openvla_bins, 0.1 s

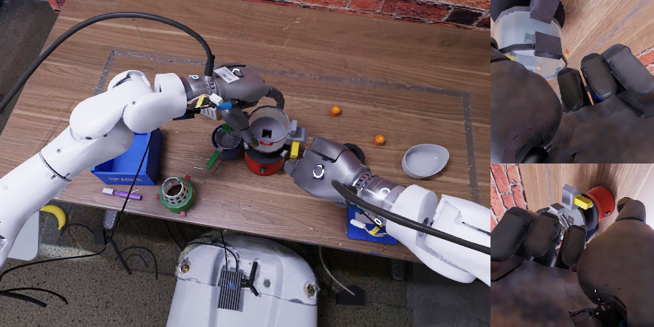R 133 20 635, 21 -8 97, 71 70 -10, 55, tips -56 -131 233, -55 -195 234, -20 -138 138, 3 -141 131, 16 -149 122. L 34 -82 717, 21 49 85, 50 -80 34, 87, tips -82 123 214, -85 225 213, -36 150 119, -14 155 117, 2 161 108. Camera 810, 0 -36 -93

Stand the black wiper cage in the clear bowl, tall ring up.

137 128 134 123 125 141 176 128 129 128 127 127 128 128 128 128 128 128 128 128 128 128 128 128 128 128 128 128 116 128 128 128 128 128 128 128 128 128 128 128 128 128 128 128
